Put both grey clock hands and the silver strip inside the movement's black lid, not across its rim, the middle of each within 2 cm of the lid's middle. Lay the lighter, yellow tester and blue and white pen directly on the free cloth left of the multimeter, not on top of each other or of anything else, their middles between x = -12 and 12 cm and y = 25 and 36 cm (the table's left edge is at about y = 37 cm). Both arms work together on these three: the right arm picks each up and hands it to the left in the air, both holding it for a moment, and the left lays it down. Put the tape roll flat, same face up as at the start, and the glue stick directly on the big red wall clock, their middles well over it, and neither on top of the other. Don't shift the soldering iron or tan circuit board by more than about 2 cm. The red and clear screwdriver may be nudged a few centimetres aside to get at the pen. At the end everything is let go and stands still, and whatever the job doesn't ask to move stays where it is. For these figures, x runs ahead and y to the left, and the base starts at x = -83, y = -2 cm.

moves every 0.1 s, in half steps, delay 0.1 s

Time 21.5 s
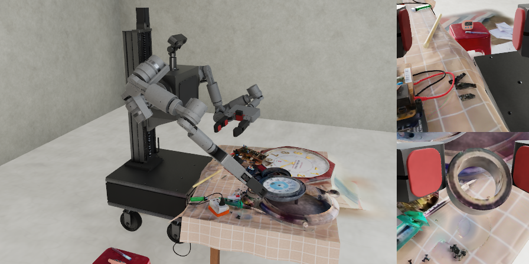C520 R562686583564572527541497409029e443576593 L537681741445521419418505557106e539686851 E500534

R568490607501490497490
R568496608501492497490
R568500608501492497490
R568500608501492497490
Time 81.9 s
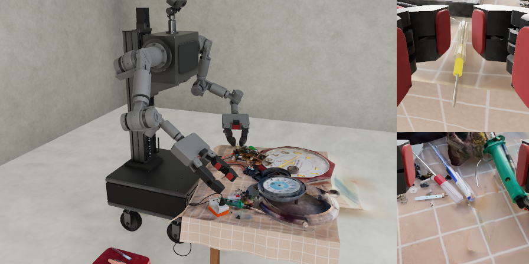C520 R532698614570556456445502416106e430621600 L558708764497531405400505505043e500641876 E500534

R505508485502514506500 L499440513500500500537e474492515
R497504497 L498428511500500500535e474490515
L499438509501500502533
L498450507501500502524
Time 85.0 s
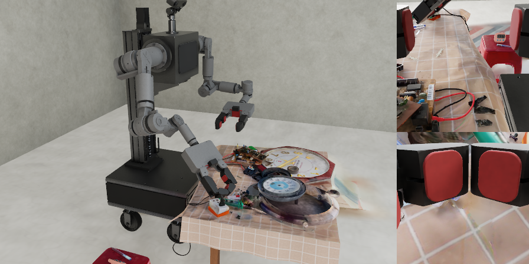C520 R534711606554564445429498429001e435631613 L539673735463517409408506538106e518643865 E500534

R499480503
R496462506
R495464510499496498500
R495472515500492496500
R494482522499476492540e446474461
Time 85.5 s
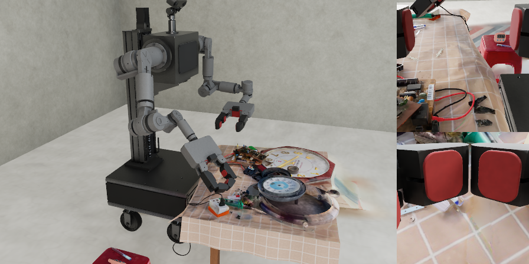C520 R534706607555563445430499429001e435630612 L539673735463517409408506538106e518643865 E500534

R493488531497464486540e427450440
R493490537498458484540
R493492537496456484540
R492494540496456484540
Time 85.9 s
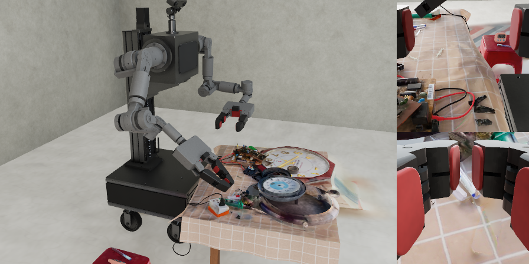C520 R533702615574556462452504412056e423619599 L539673735464517408408506538106e517643865 E500534

R494494539496458484533
R494494539496458484535
R494492539497458486508e497446469
R494494530498468490500e507462478
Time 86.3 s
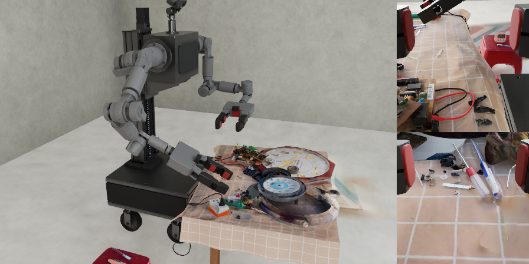C520 R531701623588545486482506402106e416607591 L539673735464517409408506538106e517643865 E500534

R498494522499478492500
R498498511500490496500
hold
hold
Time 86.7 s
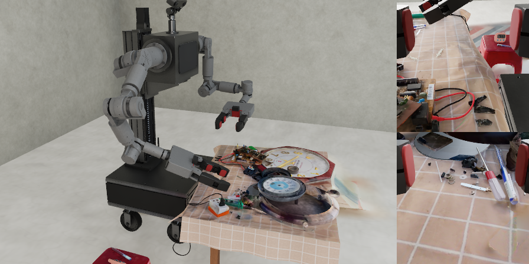C520 R530700626591541498495506400106e416602588 L539673735463517409408506538106e517643865 E500534

hold
R509518501500498500500
R519536499
R517538500498498501500
R515532505
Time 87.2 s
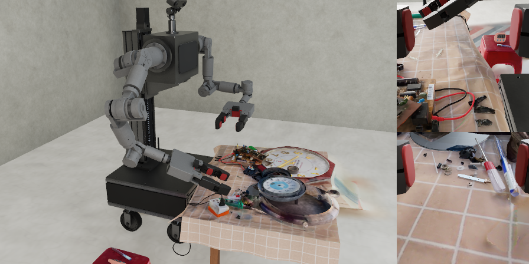C520 R531705626591542499496505400106e417604589 L539673735463517409408506538106e518643865 E500534

R507524502
R503516501
R501512502
R499512503
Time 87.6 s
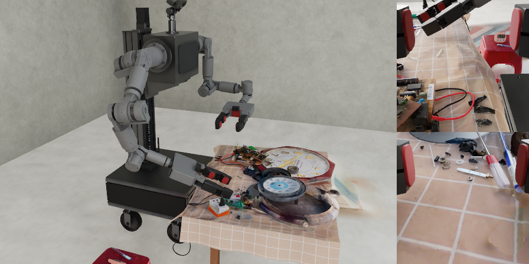C520 R534709626591541499497504400106e419608591 L539673735463517409408506538106e517643865 E500534

R484508504
R472502506
R469502508
R466502507
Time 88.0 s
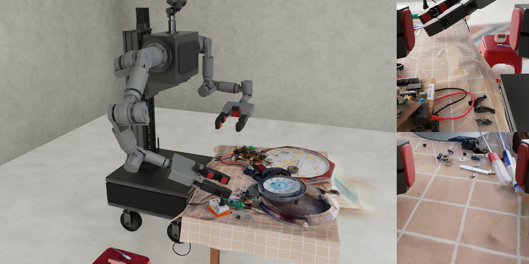C520 R532710627592540499497504400106e419609592 L539673735464517408408506538106e517643865 E500534

R466502507
R465504509
R467502509
R466502507
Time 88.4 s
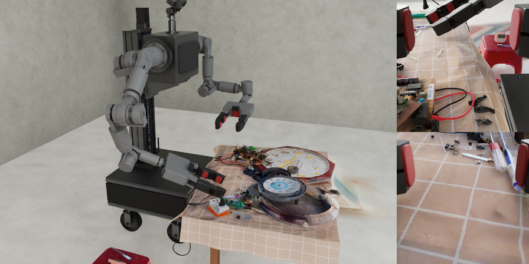C520 R525710629592540499498504400106e417609592 L539673735464517408408506538106e517643865 E500534

R479482502
R494460496
R494458464498510505500
R494464434494522511500e495462482
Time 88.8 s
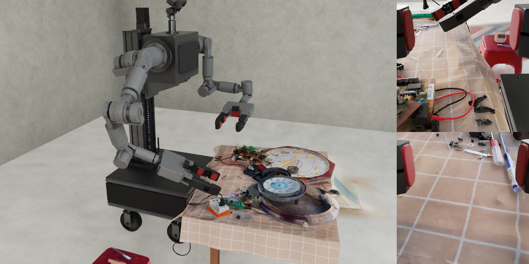C520 R520706629591542499496505400106e414605590 L539673735464517408408506538106e517643865 E500534

R491472428494524511500e499470486
R492480430495522508500
R495488465498512505500
R498498490
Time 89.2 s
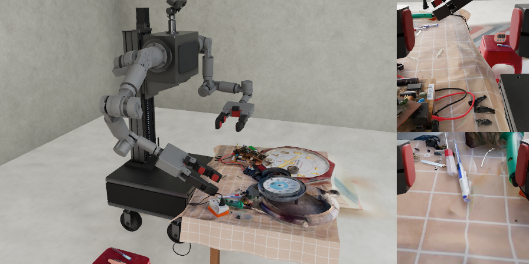C520 R519701616586548484481501402106e413599588 L539673735464517409408506538106e517643865 E500534

hold
hold
hold
R505512502500494500460
R510526505499490498460
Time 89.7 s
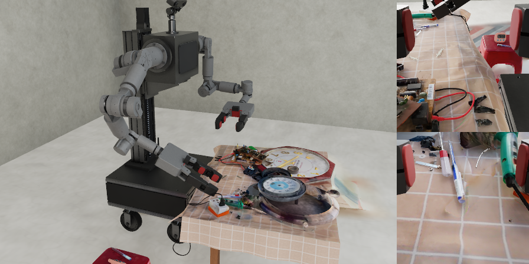C520 R519701615586548483481500402083e413599587 L539673735464517409408506538106e517643865 E500534

R513530506499488498479
R513528506498488501480
R513526506500492500514
R511524502
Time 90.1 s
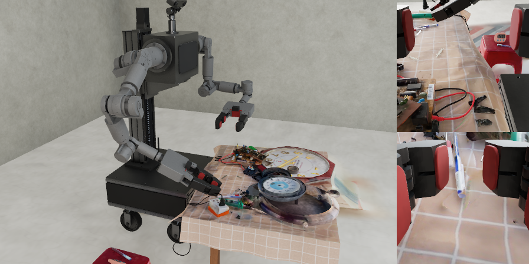C520 R521707615587548489488499401036e415599587 L539673735464517409408506538106e517643865 E500534

R511524502500500500510
R511522502500500500505
R513516501
R513512499
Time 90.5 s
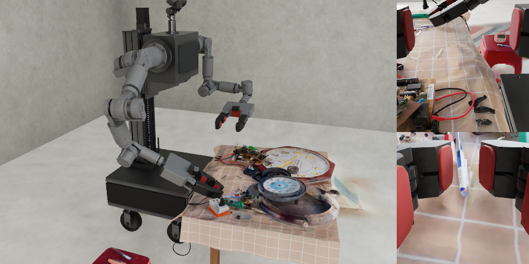C520 R524711615588547490489499401031e417603589 L539673735464517409408506538106e517643865 E500534

R508510499500500500494
R503508501500500500482
R501506502500500500475
R500506500500500500476
